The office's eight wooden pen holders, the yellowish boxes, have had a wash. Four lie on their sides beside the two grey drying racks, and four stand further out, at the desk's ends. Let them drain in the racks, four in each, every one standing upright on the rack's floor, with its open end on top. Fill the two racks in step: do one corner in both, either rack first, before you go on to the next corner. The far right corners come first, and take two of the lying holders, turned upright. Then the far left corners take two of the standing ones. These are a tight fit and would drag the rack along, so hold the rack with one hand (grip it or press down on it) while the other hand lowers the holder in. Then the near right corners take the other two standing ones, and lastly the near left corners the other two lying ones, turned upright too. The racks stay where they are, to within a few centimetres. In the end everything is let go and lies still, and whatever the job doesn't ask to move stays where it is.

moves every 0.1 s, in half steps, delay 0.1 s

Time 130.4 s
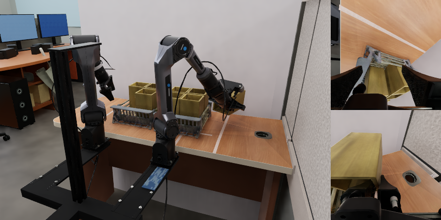C521 R578603522553559560573504432007 L435595547534591523485481597099

R509464507508502494494 L450524495495498498500
R509466507508502494494 L448526493494498496500
R508466508506502493494 L456522494495500498500
R508466508506502493494 L475514493
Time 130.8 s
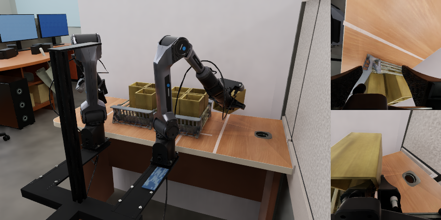C521 R578602522554559560573504431007 L426599547534591522482483597099

R507470506507502495494 L481510495497500497500
R506482504506502498494 L481508495
R503492501 L479508496
L484506498
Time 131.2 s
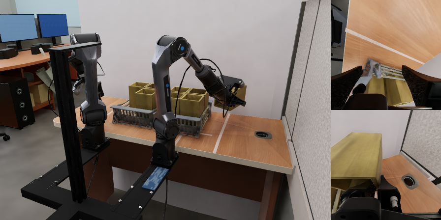C521 R579598523556556561572503431007 L422602546535591521481485597099

L487504499499500498500
L487502499
L487502499
L487502499
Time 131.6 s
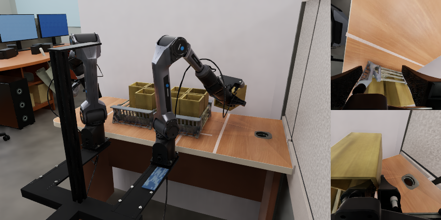C521 R579598523556556561572504431007 L419604546535591521480486597099

L491498499
L496496502
L501492502
L501492502
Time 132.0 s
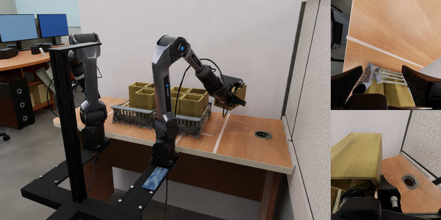C521 R579598523556556562572504431007 L417605546535591521480486597099

L501492502
L501492502
L501494502
L502496499
L504496498
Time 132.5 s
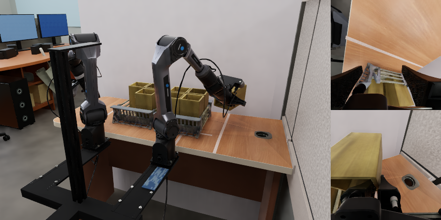C521 R579598523556556562572504431007 L417604546534591522480485597099

L503498497
hold
hold
hold
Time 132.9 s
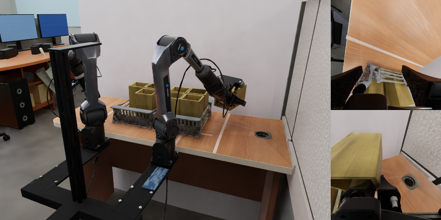C521 R579598523556556562572504431007 L417604546535591521480485597099

hold
R499480507506510504494
R497458514512518508494
R488438522518528512494
R478428526522532517494
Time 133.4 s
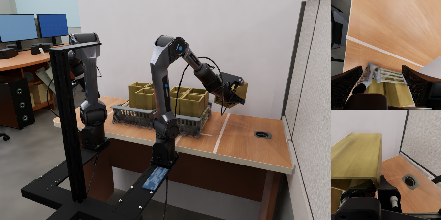C521 R578594524558554561568509427007 L417604546535591521480485597099

R452430531521532524494
R430436535521532530494
R419454529515524531494
R419468523510518529494
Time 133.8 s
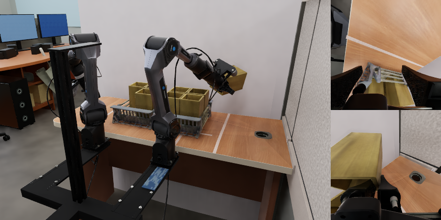C521 R567581532561554558550530419007 L417604546535591521480485597099

R421478518504510524494
R448488511501508517494
R446490509501504517494
R437486509499504520494
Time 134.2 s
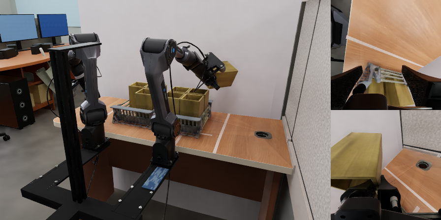C521 R556578535557560557542539418007 L417604546535591521480485597099

R423482512501502523494
R445488508498502516494
R444488506498500516494
R435488505497500519494
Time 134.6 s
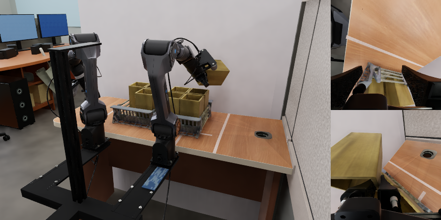C521 R546575537550564558536545418007 L417604546535591521480485597099

R421484507498500522494
R443488504497500514494
R444488501495498515494
R438486502495498519494
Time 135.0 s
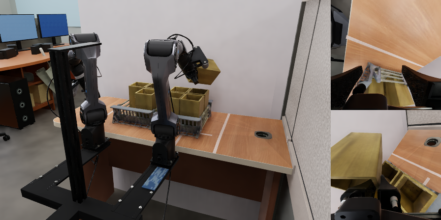C521 R534573538542569558530550419007 L417604546535591521480485597099

R421482502495496524494
R442488500495496515494
R443490498495496515494
R436488496494496518494
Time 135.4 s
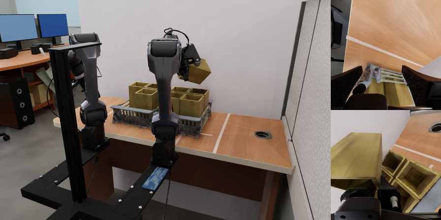C521 R522570539532574559524554419007 L417604546535591521480485597099

R421484498493496525494
R443490498493496516494
R444492495492496516494
R436494496491496519494
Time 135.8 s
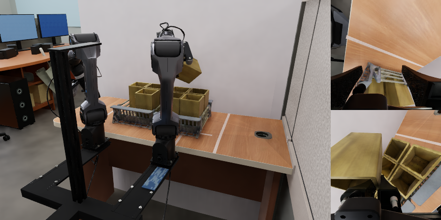C521 R511567539521578559518556419007 L417604546535591521480485597099

R422492495490494523494
R414494496489494526494
R413496495487492527494
R416496496487494525494
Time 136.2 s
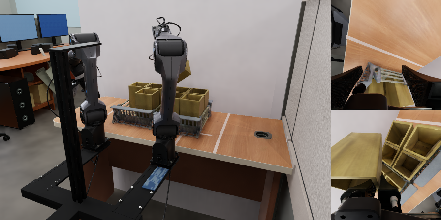C521 R498563539507581558510557419007 L417604546535591521480485597099

R415498494485492526494
R413498495485492526494
R417500493486492523494
R417500493484494524494
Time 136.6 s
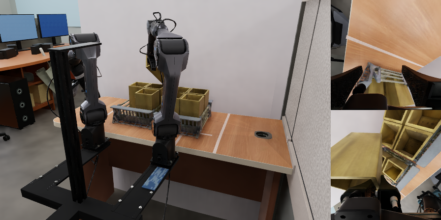C521 R483560538490583554502555416007 L417604546535591521480485597099

R414500492482494525494
R423500491483494522494
R420502490482492525494
R416502489480492525494
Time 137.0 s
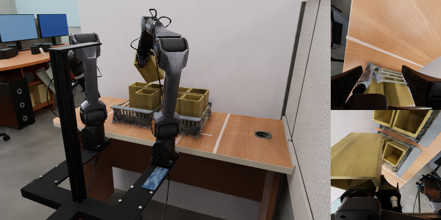C521 R469558537475584549495549413007 L417604546535591521480485597099

R425504492483494522494
R422504489479494524494
R419506488476494525494
R433506491480494519494
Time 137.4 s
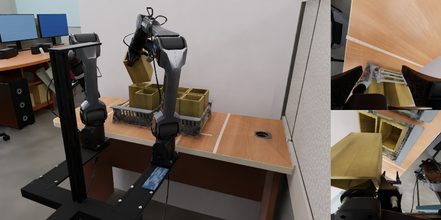C521 R456556536461582542488540409007 L417604546535591521480485597099

R433514489477494523494
R432518491471496525494
R439536499466502527494
R448550506463506526494
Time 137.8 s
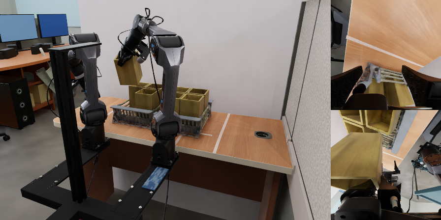C521 R445556535448579532482527405007 L417604546535591521480485597099

R475564517466510518494
R499570524471512510494
R513568525476512504494
R511554517481508501494
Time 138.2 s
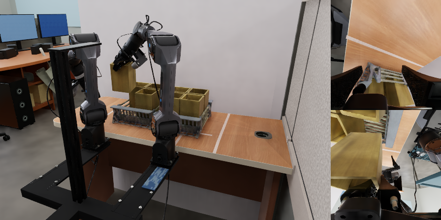C521 R441563538441577524473509404007 L417604546535591521480485597099

R511546511485506500494
R510540509487504499494
R511540506488504496494
R511538506490502496494
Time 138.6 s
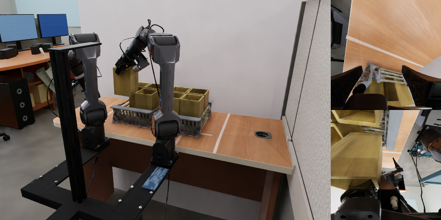C521 R442567541441577523468503405007 L417604546535591521480485597099

R510536504490502497494
R510536504490500497494
R510536503488500498494
R507534501490500496494
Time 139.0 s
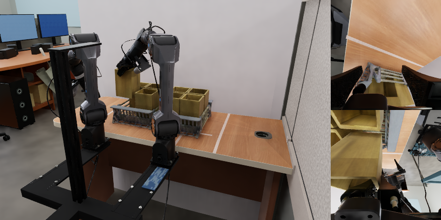C521 R444569543441577523465501406007 L417604546535591521480485597099

R506530498492498497494
R502526495492496497494
R503524492494496496494
R501522493494496496494
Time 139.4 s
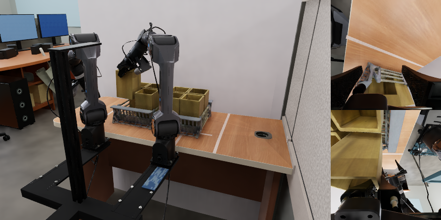C521 R445570544441578523463500407007 L417604546535591521480485597099

R501522493494496496494
R501522493494494496494
R501518493494494496494
R501514493495496498494
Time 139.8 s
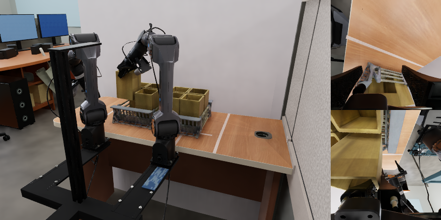C521 R445572544442578522464499407007 L417604546535591521480485597099

R501508493
R502504495
hold
hold
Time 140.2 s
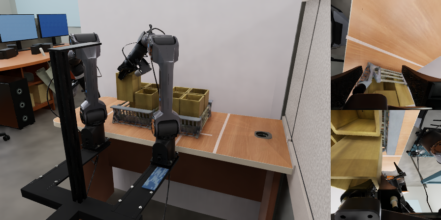C521 R445573543442579519465498406007 L417604546535591521480485597099

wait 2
R506508500499502498494
R511518500
R513526501
R512528504501504497494
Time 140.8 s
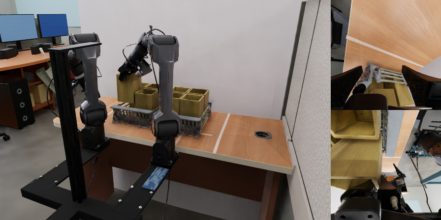C521 R446576543443580518465496406007 L417604546535591521480485597099

R507528506
R507530506
R506534504
R504538505
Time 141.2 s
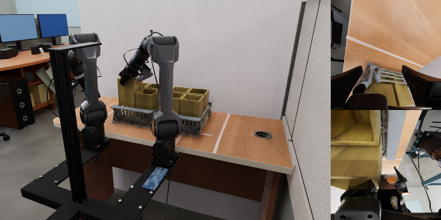C521 R446580543443580519464496407007 L417604546535591521480485597099

R504546505
R502550506
R502538506
R502532506
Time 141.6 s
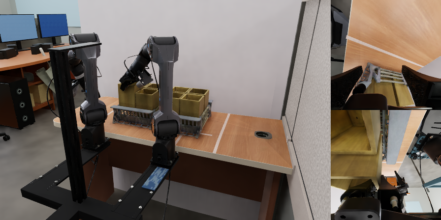C521 R447588542443580519464496407007 L417604546535591521480485597099

R500528506
R500528506
R500524506
R500518506
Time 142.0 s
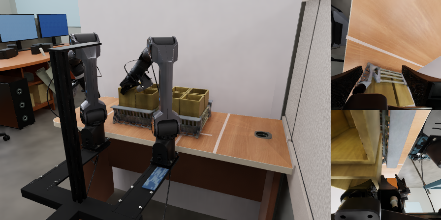C521 R447592542443580519464497407007 L417604546535591521480485597099

R500516506
R500518506
R500518506
R500516506
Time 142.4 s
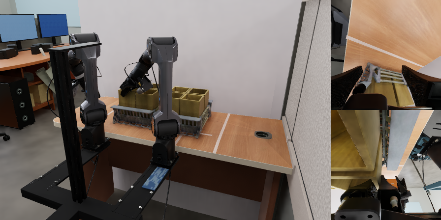C521 R447594543443580519465497407007 L417604546535591521480485597099

R500510504
R502506504
R502506504
R501506502
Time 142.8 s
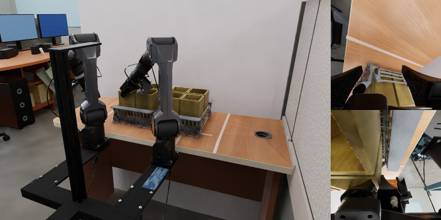C521 R447595543443580519465497407007 L417604546535591521480485597099

R501506502
R501506502
R501504502
hold
R500504500
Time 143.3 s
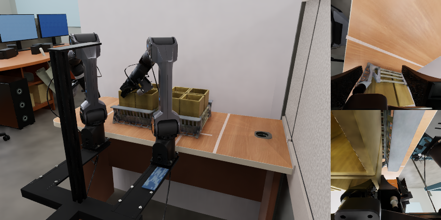C521 R447595543443580520464498407007 L417604546535591521480485597099

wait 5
R500502500500500500516
R500502500500500500516
R500502500500500500511
R500498496
R500496494
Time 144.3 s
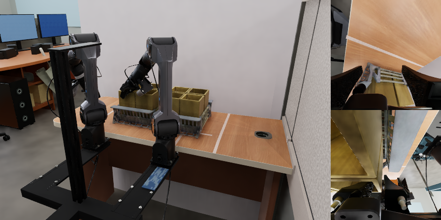C521 R447596544444580520463498407022 L417604546535591521480485597099

R500498496
R500476496
R498454496
R499432498
R500416500
R504408498
R507402495
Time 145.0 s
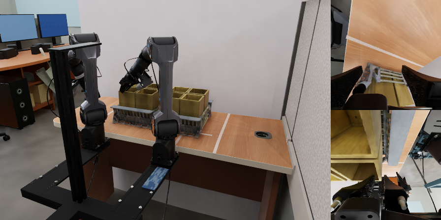C521 R446587544443580520463497407022 L417604546535591521480485597099

R528408478504496498500
R548416463
R548440463503498497540
R536462472503500497540
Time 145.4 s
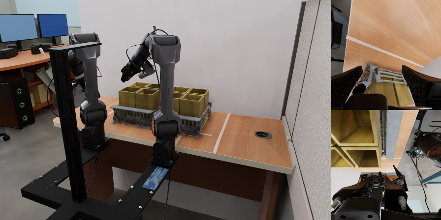C521 R450574540442579519464496407030 L417604546535591521480485597099

R523478482503500497540
R519484488504500498540
R518490486503500497530
R520492485501500497513
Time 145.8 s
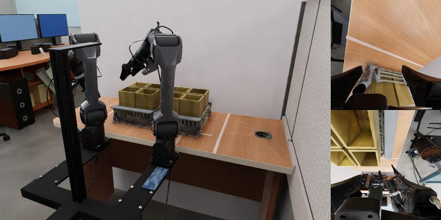C521 R454570537443579521463497407092 L417604546535591521480485597099

R519492483
R516494487
R511494491
R506496493
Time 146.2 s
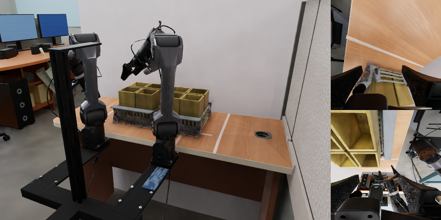C521 R456569536443579521462497407099 L417604546535591521480485597099

R505496496
R505496496
R505496496
R505498496
hold
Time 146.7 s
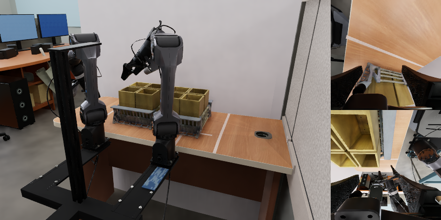C521 R456569535443579521463498407099 L417604546535591521480485597099

hold
hold
hold
hold
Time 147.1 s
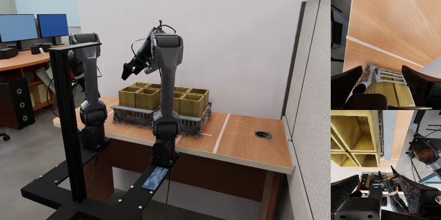C521 R457569535443580521463498407099 L417604546535591521480485597099

hold
hold
hold
hold
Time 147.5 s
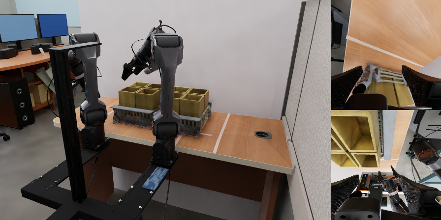C521 R457569535443580521463498407099 L417604546535591521480485597099

hold
hold
hold
hold
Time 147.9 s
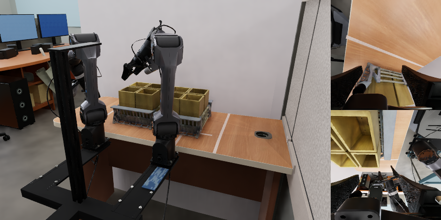C521 R457569535443580521463498407099 L417604546535591521480485597099

hold
hold
hold
hold
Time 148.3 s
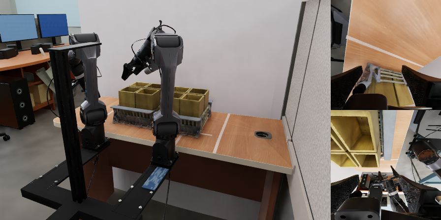C521 R457569535443580521463498407099 L417604546535591521480485597099

done
